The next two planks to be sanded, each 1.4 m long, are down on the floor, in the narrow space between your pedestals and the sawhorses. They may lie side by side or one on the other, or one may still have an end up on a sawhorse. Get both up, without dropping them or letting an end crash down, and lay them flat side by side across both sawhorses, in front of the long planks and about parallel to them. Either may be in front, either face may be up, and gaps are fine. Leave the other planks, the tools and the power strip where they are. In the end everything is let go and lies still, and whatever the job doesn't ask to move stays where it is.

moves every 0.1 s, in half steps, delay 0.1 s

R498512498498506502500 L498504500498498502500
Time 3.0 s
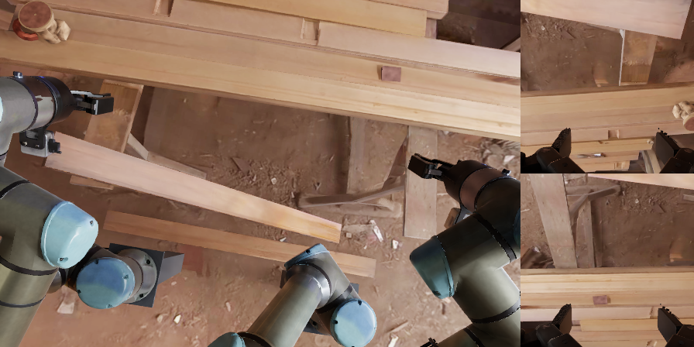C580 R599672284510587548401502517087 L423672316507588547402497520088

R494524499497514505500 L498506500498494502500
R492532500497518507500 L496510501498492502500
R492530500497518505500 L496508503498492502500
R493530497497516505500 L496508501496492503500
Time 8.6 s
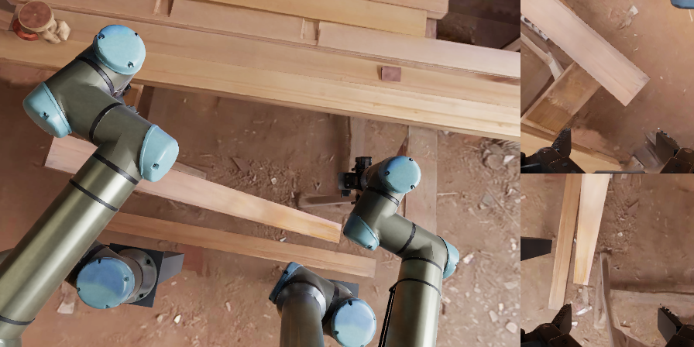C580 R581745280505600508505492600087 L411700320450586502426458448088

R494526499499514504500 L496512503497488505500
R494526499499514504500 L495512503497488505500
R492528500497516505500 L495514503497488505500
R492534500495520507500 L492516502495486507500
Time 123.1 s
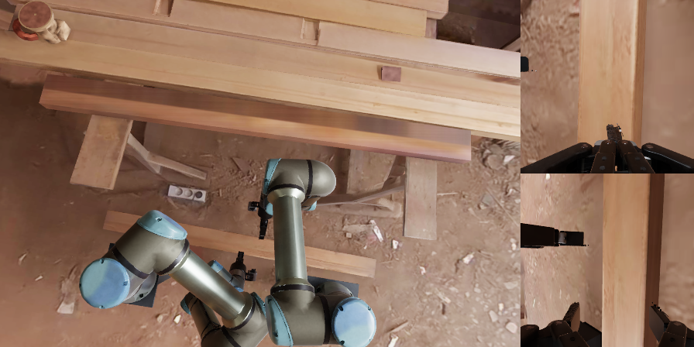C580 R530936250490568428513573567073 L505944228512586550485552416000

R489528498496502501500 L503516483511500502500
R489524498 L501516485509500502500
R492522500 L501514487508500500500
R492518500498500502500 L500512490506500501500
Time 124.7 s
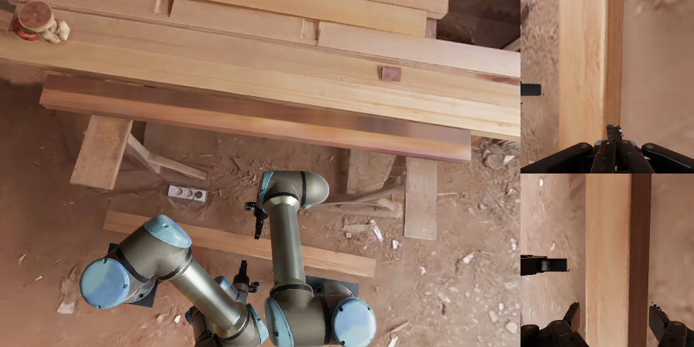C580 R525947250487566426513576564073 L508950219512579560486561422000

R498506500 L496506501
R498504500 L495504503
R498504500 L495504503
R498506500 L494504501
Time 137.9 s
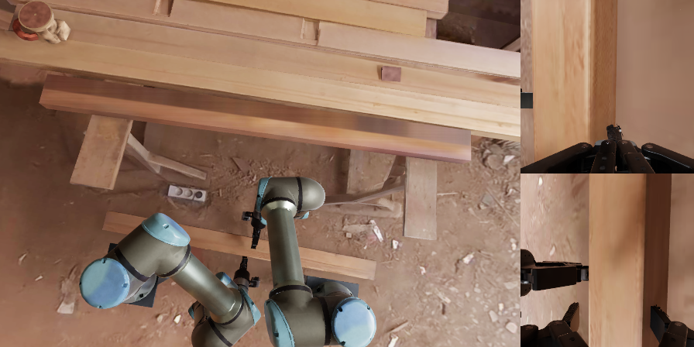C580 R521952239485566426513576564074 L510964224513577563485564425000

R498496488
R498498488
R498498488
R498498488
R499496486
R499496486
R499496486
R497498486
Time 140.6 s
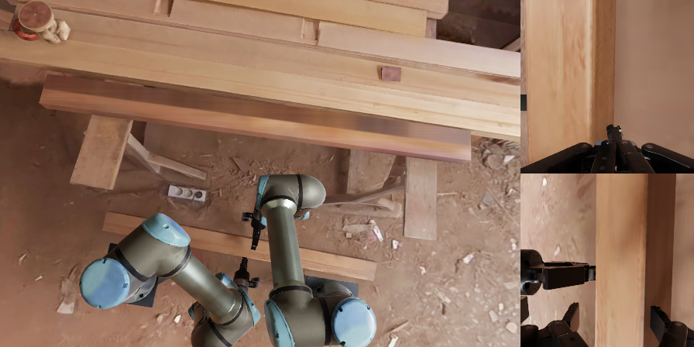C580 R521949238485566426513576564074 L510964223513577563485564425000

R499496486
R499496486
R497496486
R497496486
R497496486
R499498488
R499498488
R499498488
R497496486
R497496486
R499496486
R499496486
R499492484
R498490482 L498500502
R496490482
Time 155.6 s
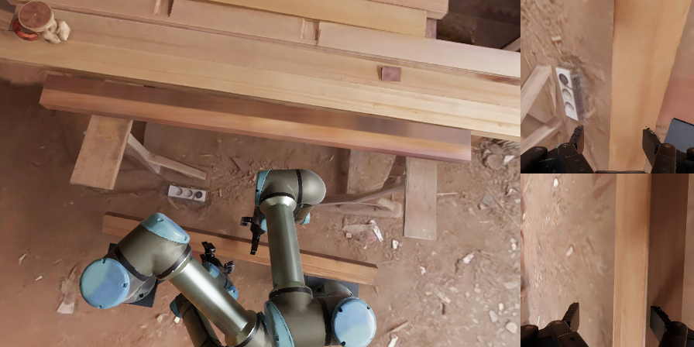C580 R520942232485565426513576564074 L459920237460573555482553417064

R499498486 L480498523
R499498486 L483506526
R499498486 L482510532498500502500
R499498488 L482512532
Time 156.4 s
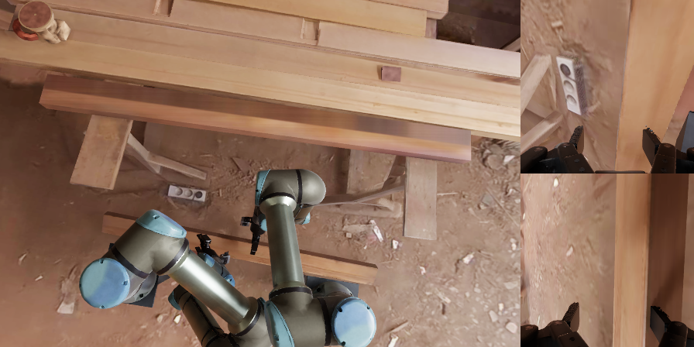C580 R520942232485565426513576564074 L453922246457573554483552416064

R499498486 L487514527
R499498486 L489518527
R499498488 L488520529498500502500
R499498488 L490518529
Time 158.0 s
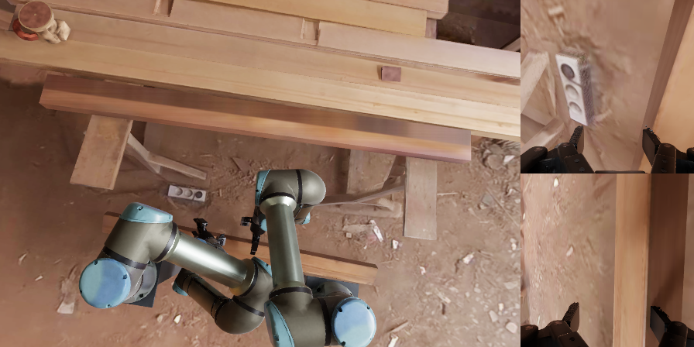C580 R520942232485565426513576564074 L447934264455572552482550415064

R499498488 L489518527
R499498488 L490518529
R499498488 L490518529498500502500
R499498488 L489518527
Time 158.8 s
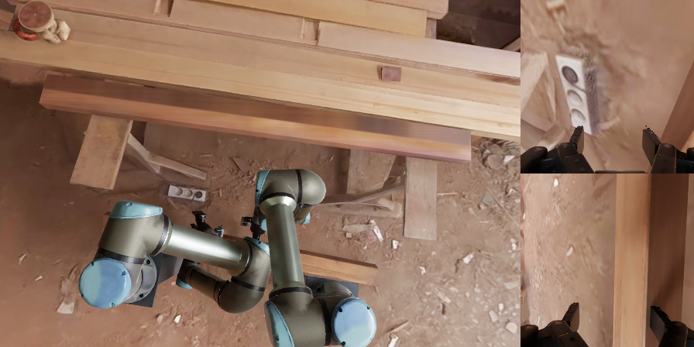C580 R520942232485565426513576564074 L444942274454572551482549415064

R499498488 L489518527
R499498488 L489518527
R499498488 L492520528498500502500
R499498488 L492520528
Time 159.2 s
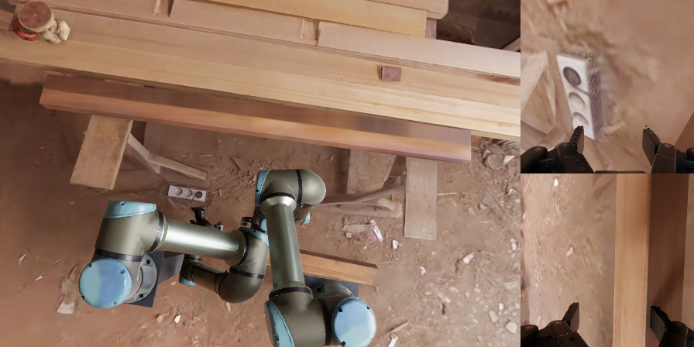C580 R520942232485565426513576564074 L444945279453572551482549415064

R499498488 L491520526
R499498488 L489520527
R499498488 L489520527498500502500
R499498488 L489518527
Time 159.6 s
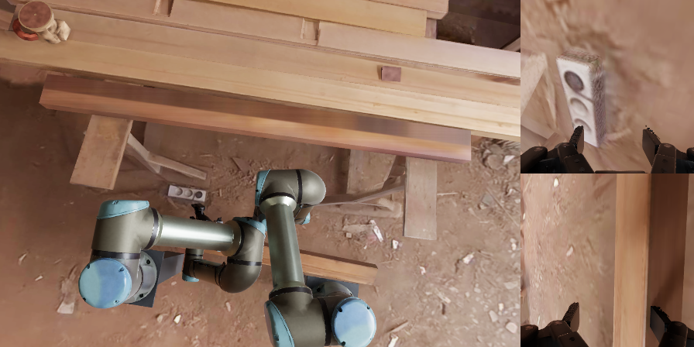C580 R520942232485565426513576564074 L443949283453572550482548414064

R499498488 L499520523493500495500
R499498488 L506522521487502488500
R499498488 L512520516483502485500
R499498488 L516516509479504480500
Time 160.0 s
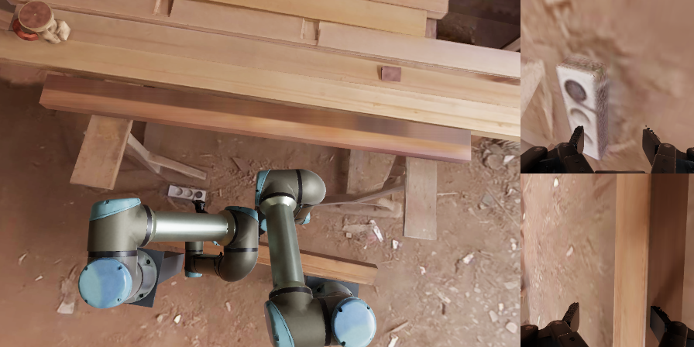C580 R520942232485565426513576564074 L444952287457578546484543411064

R499498488 L523512501474504475500
R499498488 L527508494474504475500
R499498488 L526504488477502478500
R499498488 L530500486481502479500
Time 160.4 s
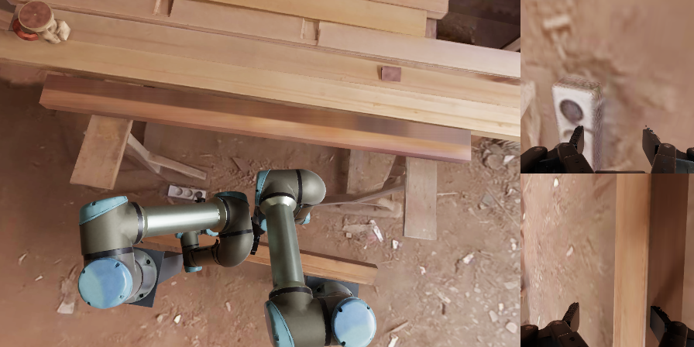C580 R520942232485565426513576564074 L449954287471590533488531406064

R499498488 L528498486482502481500
R499498488 L527498484484504483500
R499498488 L529498484484504483500
R499498488 L525498484487502484500
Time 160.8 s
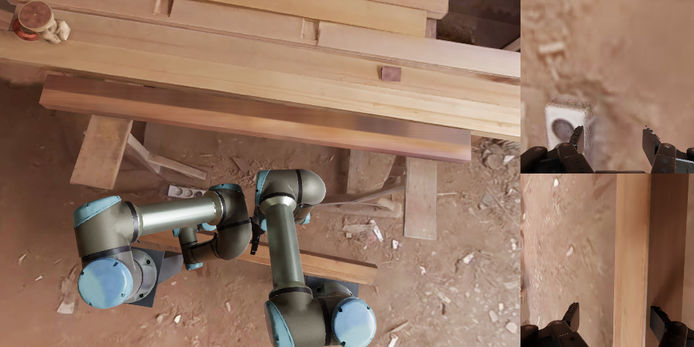C580 R520942232485565426513576564074 L455954284483596524489522403064

R499498488 L523496485485502485500
R499498488 L525496484485502485500
R499498488 L527496484482504483500
R499498488 L521498485487502486500
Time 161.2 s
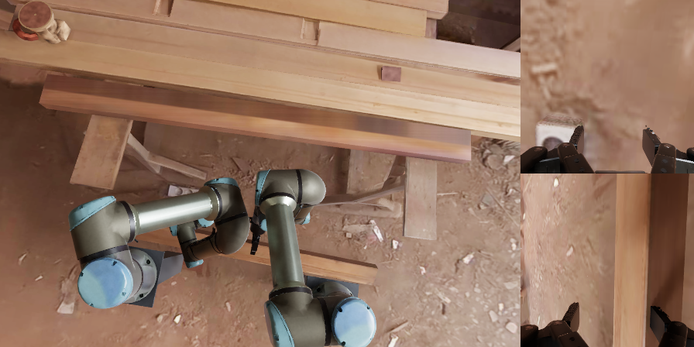C580 R520942232485565426513576564074 L459953281493599514490513401064

R499498488 L524496487487502484500
R499498488 L525496484487502484500
R499498488 L527496484482502481500
R499498488 L524498487487502486500
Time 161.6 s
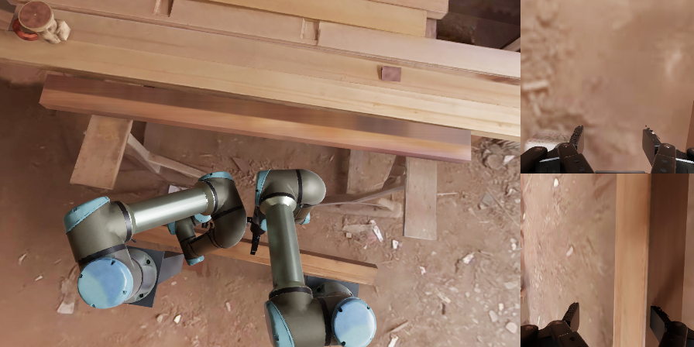C580 R520942232485565426513576564074 L464952278503600505489505401064

R499498488 L524498487482502481500
R499498488 L525496484477504476500
R499498488 L527496482471504467500
R499498488 L525496481471506469500
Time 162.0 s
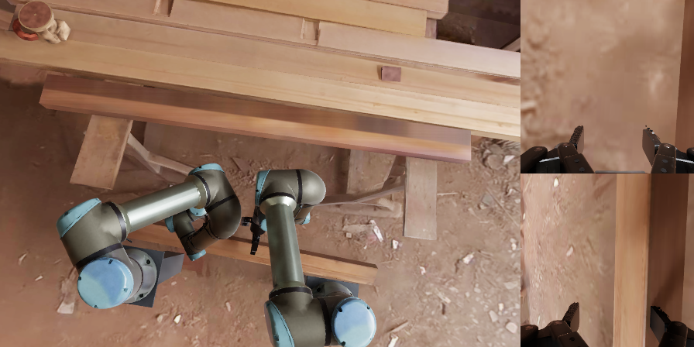C580 R520942232485565426513576564074 L469951275518598490487493401064

R499498488 L520498479471504469500
R499498488 L516498478471504469500
R499498488 L514498479469504480500
R499498488 L513498475466506493500
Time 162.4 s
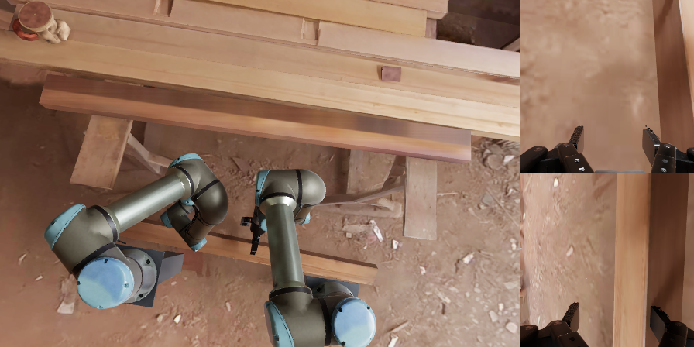C580 R520942232485565426513576564074 L473951271535589472481477404064

R499498488 L511498475463508510500
R499498488 L512496477464508514500
R499498488 L507496476463510518500
R499498488 L505498474463510518500
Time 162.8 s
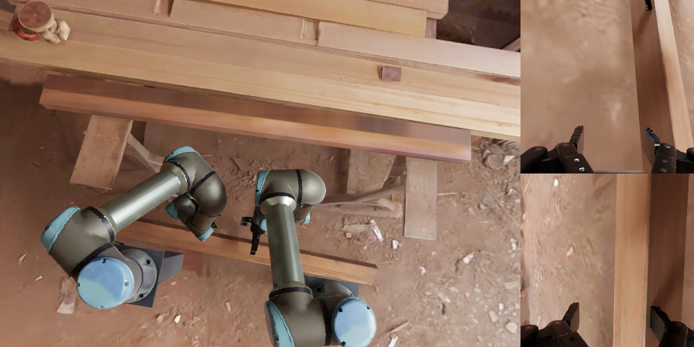C580 R520942232485565426513576564074 L475950266526583450479454414064

R499498488 L499498476463510520500
R499498488 L497500478467508517500
R499498488 L497498484478504511500
R499498488 L495500487480504510500
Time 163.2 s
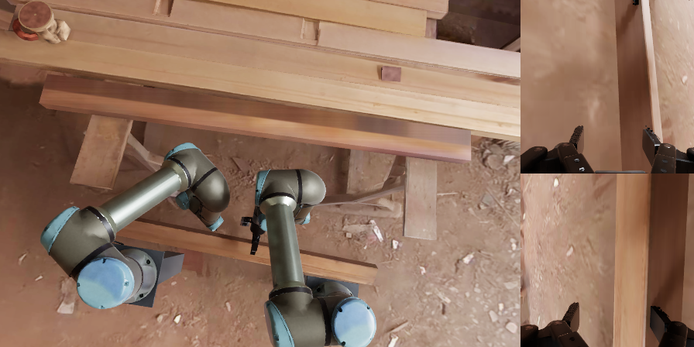C580 R520942232485565426513576564074 L475950263515572433481435426064

R499498488 L490500484480504510500
R499498488 L493502485478506511500
R499498488 L491502486483504508500
R499498488 L489502488485504507500
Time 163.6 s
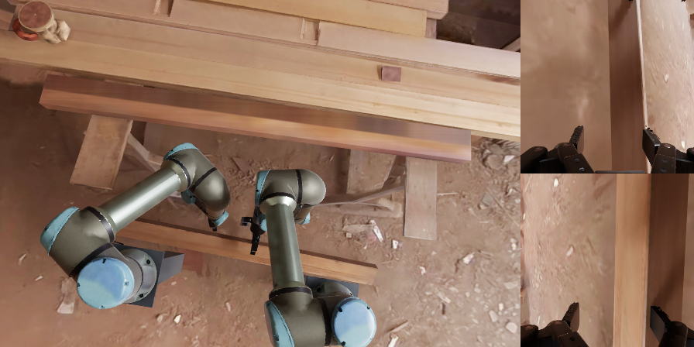C580 R520942232485565426513576564074 L474950260508564424483426435064

R499498488 L489502488487502507500
R499498488 L489502488487502507500
R499498488 L489502488487502507500
R499498488 L490502490489504506500
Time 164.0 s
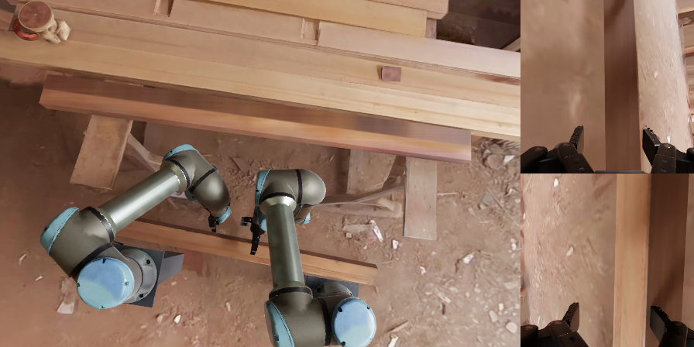C580 R520942232485565426513576564074 L472950259505558419486420442064

R499498488 L490502490489504506500
R499498488 L492502493495502503500
R499498488 L492502493495502503500
R499498488 L492500493495500503500
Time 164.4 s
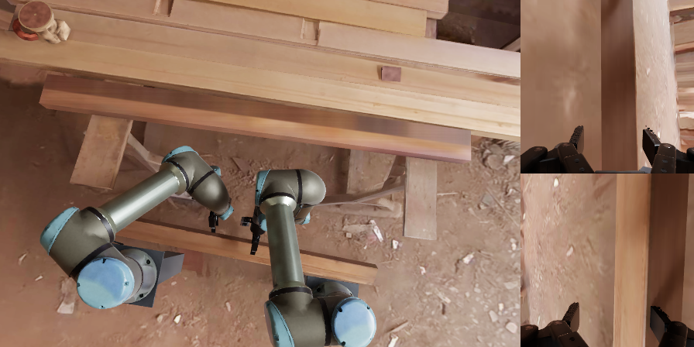C580 R520942232485565426513576564074 L472950258502555416487417446064

R499498488 L492500493491502504500
R499498488 L492502491493502504500
R499498488 L492502493493502504500
R499498488 L492502493493500504500
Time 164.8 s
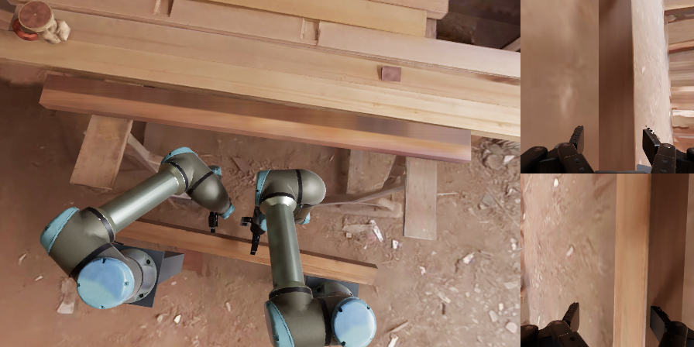C580 R520942232485565426513576564074 L471950257500551414488414450064

R499498488 L492502493493502504500
R499498488 L492502491493502504500
R499498488 L492502493
R499498488 L492502493495500503500
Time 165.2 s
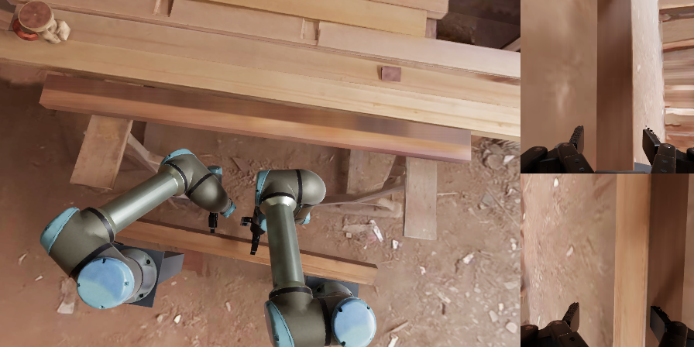C580 R520942232485565426513576564074 L470950256498547412490412454064

R499498488 L492502493495500503500
R499498488 L492502493493502504500
R499498488 L491502494493502504500
R499498488 L493502495495502503500
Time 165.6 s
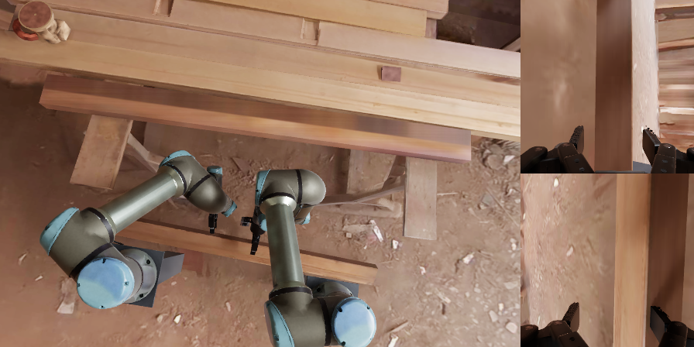C580 R520942232485565426513576564074 L470950256497544410491410456064

R499498488 L495502495
R499498488 L495502497
R499498488 L495500497
R499498488 L495500497
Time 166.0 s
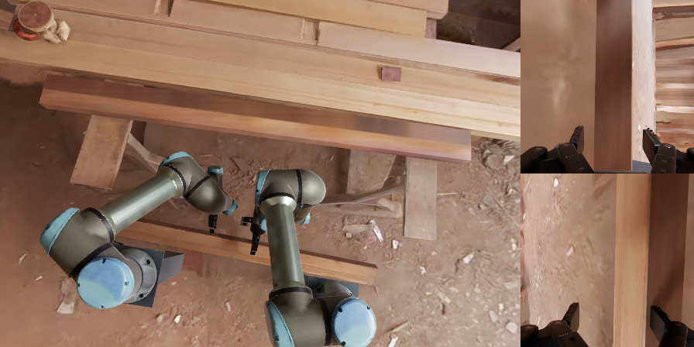C580 R520942232485565426513576564074 L469950255496543410491410458064

R499498488 L495500497
R499498488
R499498488
R499498488
R499498488
R499498488
R499498488
R499498488
R499498488
R499498488 L500506492
R499498488 L498510482
R499498488 L497512478
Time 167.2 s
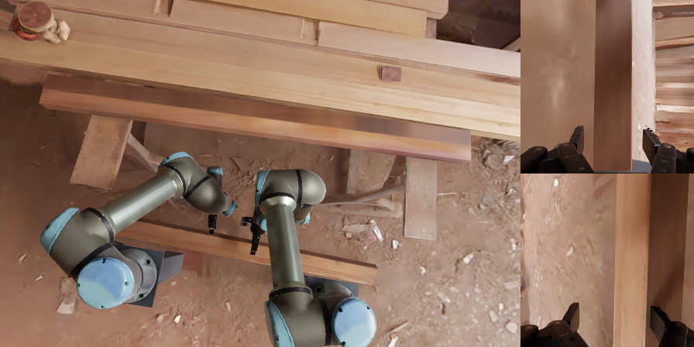C580 R520942232485565426513576564074 L469951254496543410491410458064

R499498488 L495510478
R499498488 L496508480
R499498488 L496508480502500500500
R499498488 L496508482
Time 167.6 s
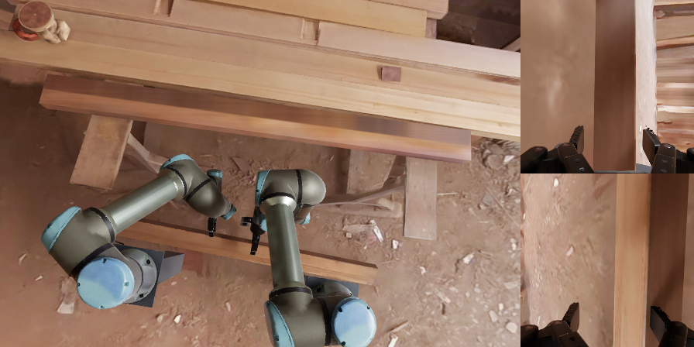C580 R520942232485565426513576564074 L468952251496543410491410458064

R499498488 L497506486
R499498488 L500504490
R499498488 L498504488
R499498488 L495506487
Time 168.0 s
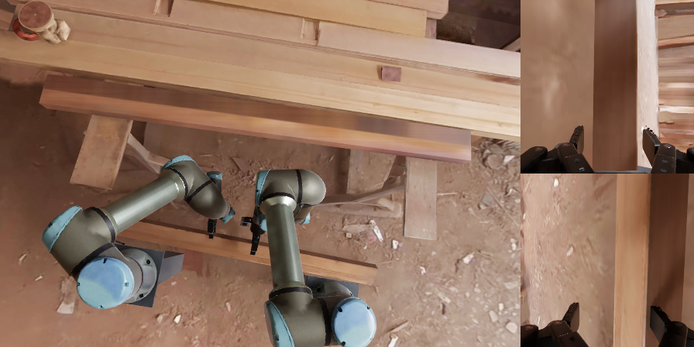C580 R520942232485565426513576564074 L468953249496544410491410457064

R499498488 L496506489
R499498488 L496506489
R499498488 L498504490
R499498488 L498504490
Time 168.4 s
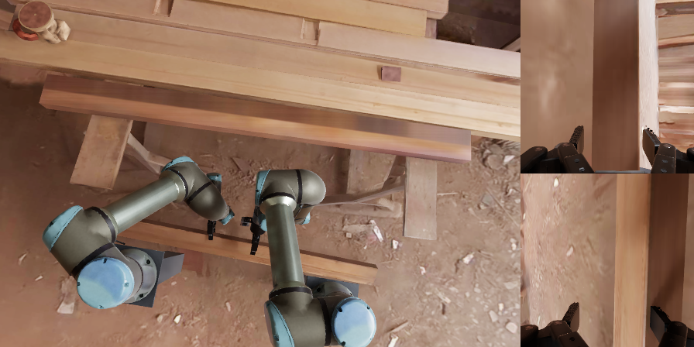C580 R520942232485565426513576564074 L468954247496543410491410457064

R499498488 L498502492
R499498488 L496504493
R499498488 L496502493
R499498488 L496504493
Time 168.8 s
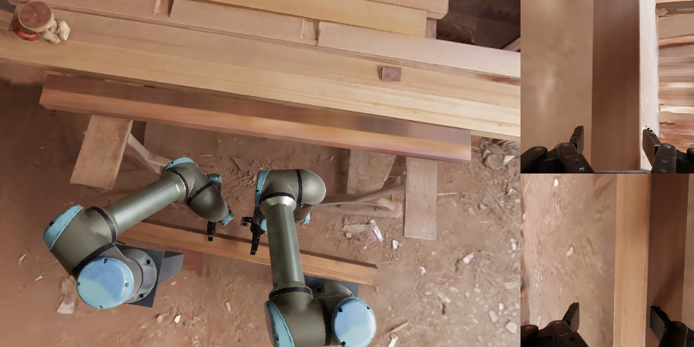C580 R520942232485565426513576564074 L467955246496543410491410457064

R499498488 L498502492
R499498488 L499504494
R499498488 L498502492
R499498488 L496504493
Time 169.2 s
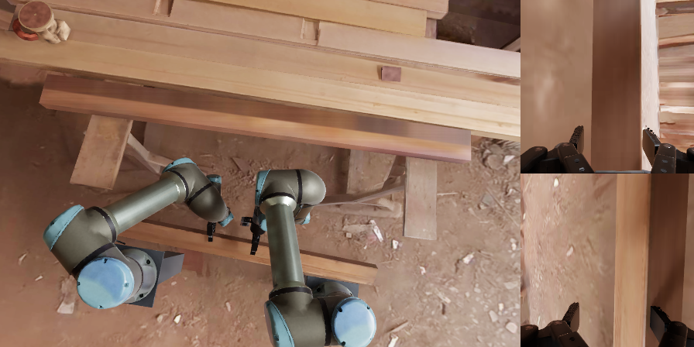C580 R520942232485565426513576564074 L467955245496543410491410457064

R499498488 L498502492
R499498488 L498504492
R499498488 L498502492
R499498488 L498502492
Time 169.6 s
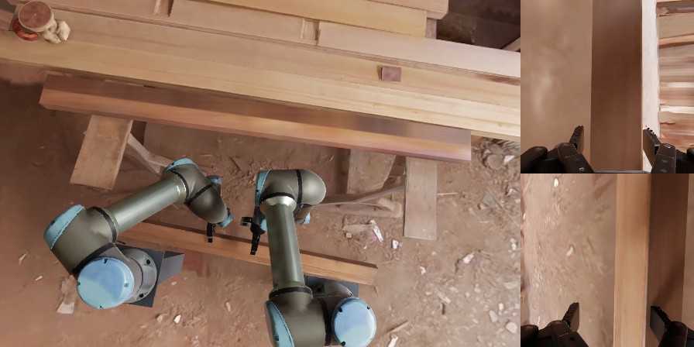C580 R520942232485565426513576564074 L467955244496543410491410457064

R499498488 L499502494
R499498488 L499502496
R499498488
R499498488
